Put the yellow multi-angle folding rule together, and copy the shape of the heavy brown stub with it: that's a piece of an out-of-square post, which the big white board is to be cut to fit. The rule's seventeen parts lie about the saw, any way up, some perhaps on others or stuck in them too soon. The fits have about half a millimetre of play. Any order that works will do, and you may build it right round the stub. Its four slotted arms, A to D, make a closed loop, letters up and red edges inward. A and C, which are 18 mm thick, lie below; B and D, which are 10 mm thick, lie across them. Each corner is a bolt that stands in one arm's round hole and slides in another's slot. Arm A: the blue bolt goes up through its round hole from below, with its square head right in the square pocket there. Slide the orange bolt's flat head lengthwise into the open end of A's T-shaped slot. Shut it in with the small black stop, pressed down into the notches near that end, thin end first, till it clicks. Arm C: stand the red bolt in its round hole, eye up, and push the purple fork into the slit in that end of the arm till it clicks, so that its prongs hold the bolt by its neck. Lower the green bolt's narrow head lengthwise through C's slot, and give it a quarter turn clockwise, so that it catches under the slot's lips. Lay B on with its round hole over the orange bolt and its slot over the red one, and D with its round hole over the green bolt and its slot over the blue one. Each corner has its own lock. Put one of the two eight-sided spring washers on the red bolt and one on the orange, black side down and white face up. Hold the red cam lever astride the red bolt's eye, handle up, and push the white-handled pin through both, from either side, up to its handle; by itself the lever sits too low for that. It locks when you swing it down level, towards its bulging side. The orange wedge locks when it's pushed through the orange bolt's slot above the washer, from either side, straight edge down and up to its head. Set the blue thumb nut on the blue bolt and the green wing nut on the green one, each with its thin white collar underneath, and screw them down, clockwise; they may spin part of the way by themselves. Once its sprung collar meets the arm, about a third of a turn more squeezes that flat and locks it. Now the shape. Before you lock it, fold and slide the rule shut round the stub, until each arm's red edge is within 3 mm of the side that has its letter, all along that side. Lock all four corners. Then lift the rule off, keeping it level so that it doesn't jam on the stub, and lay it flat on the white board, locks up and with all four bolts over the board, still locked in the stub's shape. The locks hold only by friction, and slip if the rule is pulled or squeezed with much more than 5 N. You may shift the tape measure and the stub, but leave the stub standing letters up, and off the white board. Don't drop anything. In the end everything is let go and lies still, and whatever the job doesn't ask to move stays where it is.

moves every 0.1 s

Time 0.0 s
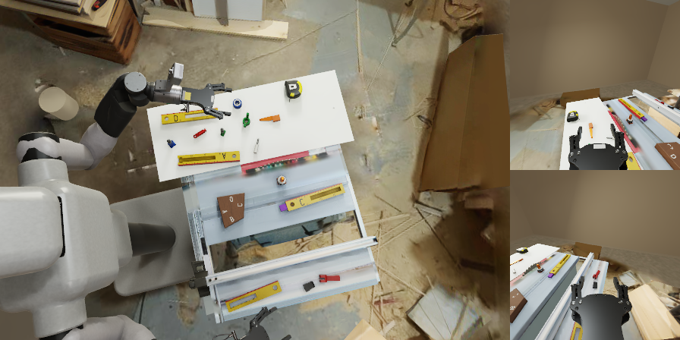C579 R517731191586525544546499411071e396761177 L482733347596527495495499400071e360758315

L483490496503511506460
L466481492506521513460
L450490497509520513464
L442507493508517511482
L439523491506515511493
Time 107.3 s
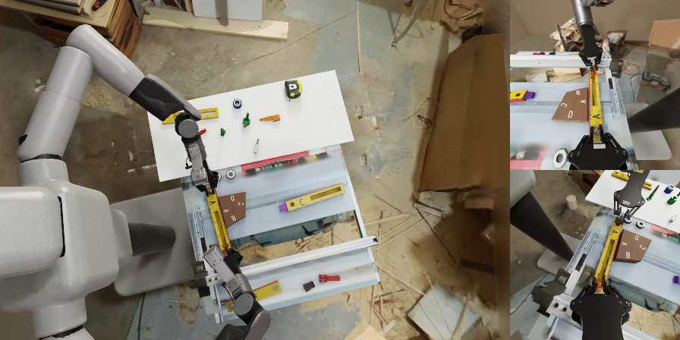C579 R473775235468579552583497556014e448692143 L462778282517571432403499475013e391692368

R500498499
R502497501
R502498501
R503499501
R504500501
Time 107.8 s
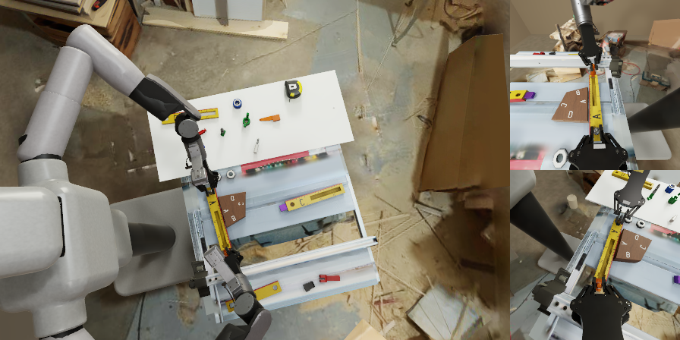C579 R473775235467579552583497556014e449691143 L462778282517571432403499475013e391692368

R503501501
R502502501
R500502500
R500503500
R499501499
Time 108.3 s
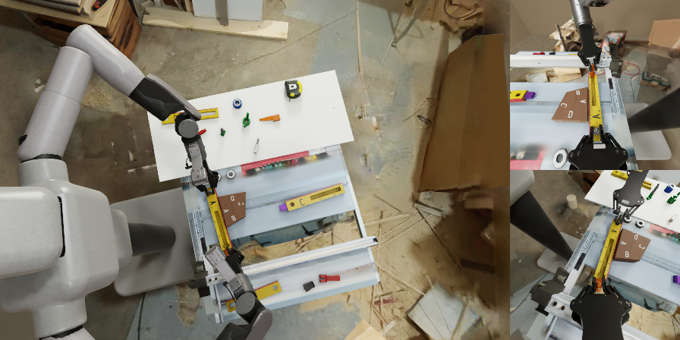C579 R474775235467579552582497557014e449691144 L462778282517571432403499475013e391692368

R498500499
R497500501
R498500503
R499500503
R499500502
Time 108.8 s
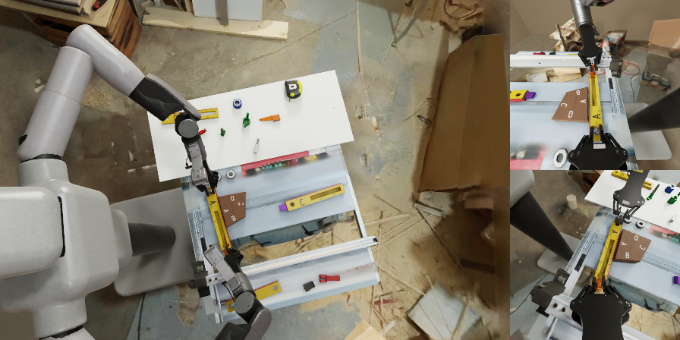C579 R473775236468579552583497556014e449691144 L462778282517571432403499474013e391692368

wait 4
R498500506501499500490
R497500509
R496500510
R496500511501500501490
R495500513
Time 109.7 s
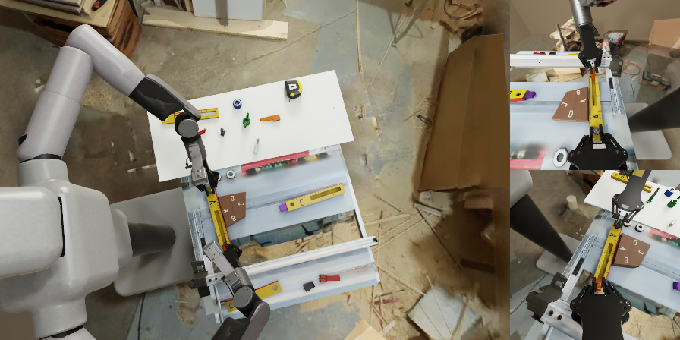C579 R472775239467579552582497557014e450692145 L462779282518571432403499474013e391692368

R495500513
R496500511501500501490
R495500513
R495500512
R497500508501500501490
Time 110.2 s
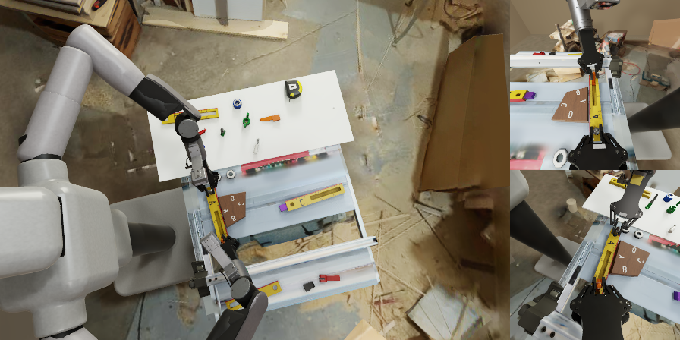C579 R470775246466577553582496557014e453692148 L462778282517571432403499475013e391692368

R498500506
R499500506
R499500506
R498500506
R499500504501500500490
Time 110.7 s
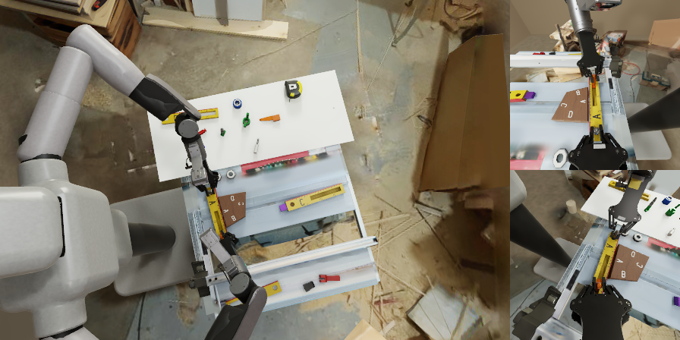C579 R469775249466577554582496557014e454693150 L462778282517571432403499475013e391692368

R499500502
hold
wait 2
R500500500500500501514 L500501500500500500514
R500500500500500501513 L500501500500500500513
R500500500500500500510 L500500500500500500510
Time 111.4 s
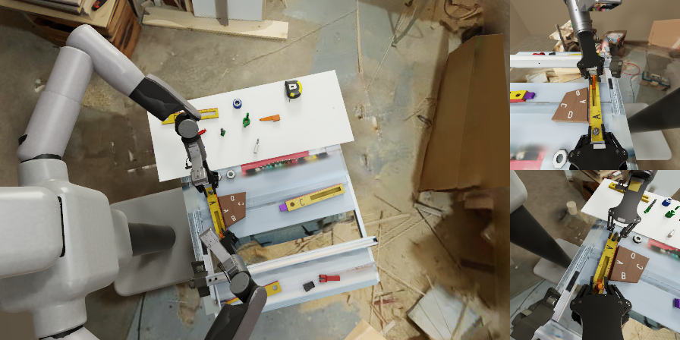C579 R469775250465576555582496557024e454693150 L462778282517571432403499475023e391692368

hold
hold
R502500499
R502500499
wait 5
R502497497500500500508 L500498503
R503494495500500500508 L499496505
R505491494500500500505 L498491509
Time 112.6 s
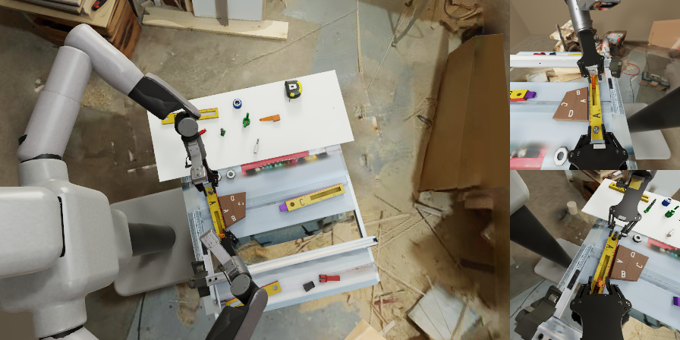C579 R469774248465576554582497557032e453693149 L461777283517571431403499475024e390691368

R506489494 L497488511
R506488494 L498487512
R506488493 L498487512
R507486495500508500500 L499480510
R508485498499516500500 L500474507
